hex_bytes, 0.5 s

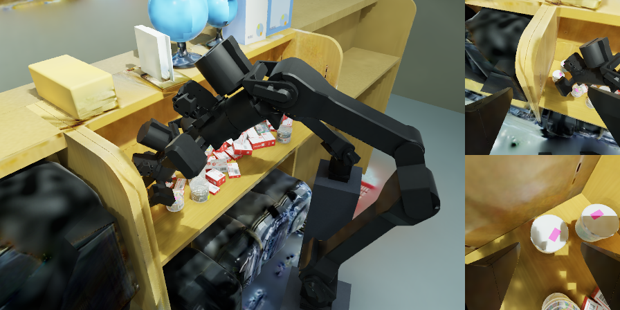R -237 622 646, -59 78 -21, -33 0 94, 70. L -95 352 491, -72 64 26, 35 1 94, 86. Camera 697, 0 60 80, 100 0 0

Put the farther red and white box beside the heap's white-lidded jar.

7168174F175D7F08C1318800800800800800800000
